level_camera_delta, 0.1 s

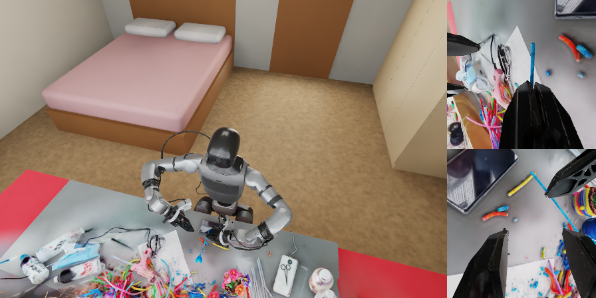R -139 996 514, 69 70 -19, 33 -53 -78, 45. L -65 1026 487, -74 60 31, 58 80 -16, 2. Camera 1141, 0 71 70, 100 0 0

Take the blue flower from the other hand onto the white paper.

R500500500500500500501 L493494500501500503498
